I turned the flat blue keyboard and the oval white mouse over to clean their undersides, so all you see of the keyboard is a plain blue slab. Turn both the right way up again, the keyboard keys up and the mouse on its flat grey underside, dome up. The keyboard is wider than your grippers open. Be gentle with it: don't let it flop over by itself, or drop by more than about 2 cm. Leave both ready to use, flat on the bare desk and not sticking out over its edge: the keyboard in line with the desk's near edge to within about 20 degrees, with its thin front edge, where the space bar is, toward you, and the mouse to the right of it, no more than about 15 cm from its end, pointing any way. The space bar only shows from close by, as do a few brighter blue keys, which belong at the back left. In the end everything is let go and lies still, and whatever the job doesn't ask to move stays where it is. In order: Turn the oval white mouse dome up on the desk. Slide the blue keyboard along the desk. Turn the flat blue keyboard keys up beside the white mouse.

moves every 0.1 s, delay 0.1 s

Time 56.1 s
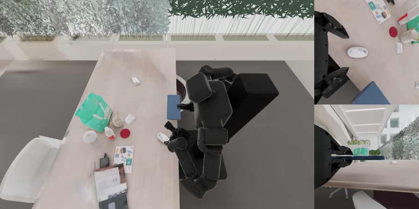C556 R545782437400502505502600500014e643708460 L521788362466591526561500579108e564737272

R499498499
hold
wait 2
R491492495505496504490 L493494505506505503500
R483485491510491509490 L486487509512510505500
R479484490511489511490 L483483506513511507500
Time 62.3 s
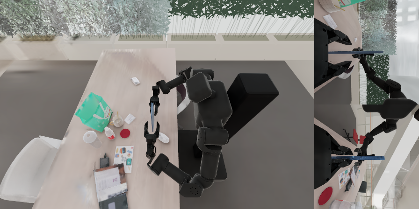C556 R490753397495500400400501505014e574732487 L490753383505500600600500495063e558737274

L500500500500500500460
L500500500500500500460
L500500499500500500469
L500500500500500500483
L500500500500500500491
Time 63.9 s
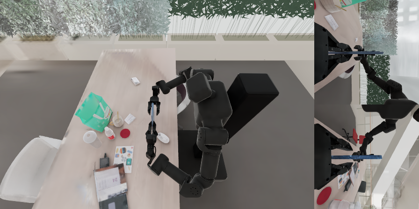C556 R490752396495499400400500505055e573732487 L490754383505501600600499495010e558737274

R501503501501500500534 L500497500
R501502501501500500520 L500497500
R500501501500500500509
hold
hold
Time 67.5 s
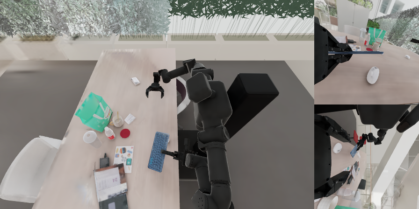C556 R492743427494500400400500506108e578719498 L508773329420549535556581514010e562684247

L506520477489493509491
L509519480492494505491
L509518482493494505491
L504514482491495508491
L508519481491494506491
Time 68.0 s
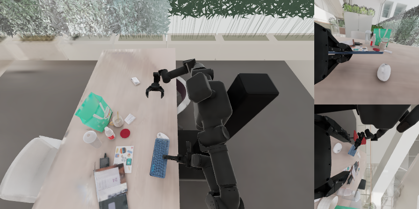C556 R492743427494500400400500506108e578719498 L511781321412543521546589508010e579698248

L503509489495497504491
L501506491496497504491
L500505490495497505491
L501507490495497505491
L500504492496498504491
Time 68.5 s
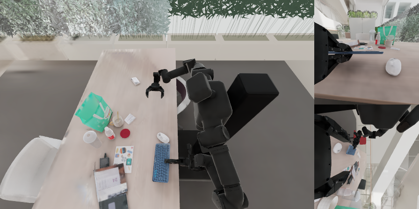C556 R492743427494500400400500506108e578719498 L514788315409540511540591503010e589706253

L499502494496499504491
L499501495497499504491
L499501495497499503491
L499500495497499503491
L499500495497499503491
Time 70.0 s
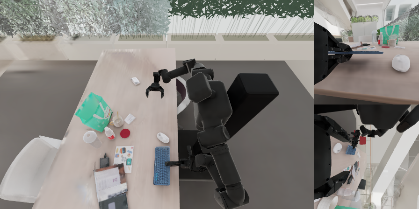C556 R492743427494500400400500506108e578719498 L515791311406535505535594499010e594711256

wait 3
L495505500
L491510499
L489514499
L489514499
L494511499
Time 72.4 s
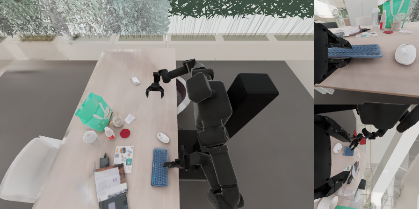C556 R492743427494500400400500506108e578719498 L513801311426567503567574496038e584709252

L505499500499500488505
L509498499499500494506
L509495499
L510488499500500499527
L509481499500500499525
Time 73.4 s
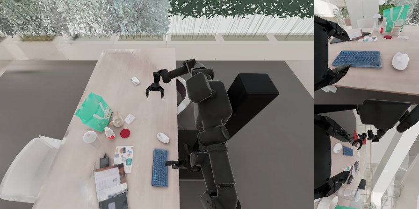C556 R492743427494500400400500506108e578719498 L516784306422562504562578498097e572693247

L502500495499501501506
L502502498
L501502498
L501502499
L501502499
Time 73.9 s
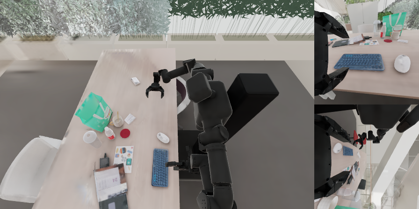C556 R492743427494500400400500506108e578719498 L515782305419559504559581497109e566689247

L501501499
hold
hold
hold
hold
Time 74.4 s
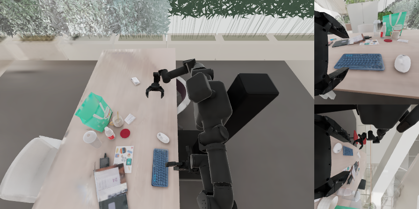C556 R492743427494500400400500506108e578719498 L515783304419559504559581496109e567689247

hold
hold
hold
hold
hold
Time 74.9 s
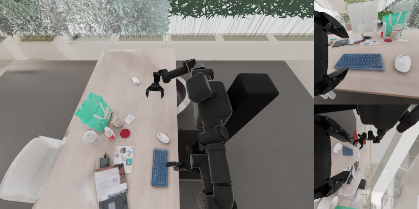C556 R492743427494500400400500506108e578719498 L515783304419559504559581496109e567689247

hold
hold
hold
hold
hold
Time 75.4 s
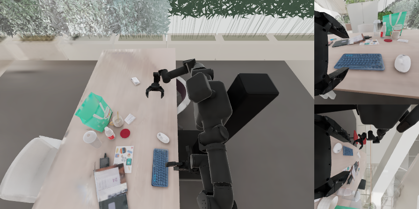C556 R492743427494500400400500506108e578719498 L515783304419559504559581496109e567689247

done
